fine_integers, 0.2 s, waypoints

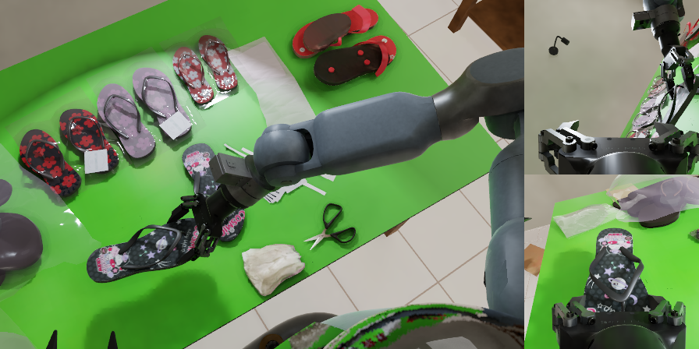R 390 68 76, 7 78 -62, 96 -22 -17, 84. L 304 246 198, 85 -53 2, -28 -48 -83, 103. Camera 118 37 958, 32 -20 -93, -54 -84 0
39022,6809,7557,-18985,-13896,-7524,8432,30379,24581,19804,-14432,13928,-20065,10320

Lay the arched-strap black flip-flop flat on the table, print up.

39668,7747,4614,-19043,-15497,-8639,4372,30388,25001,19923,-15255,13635,-19927,10320
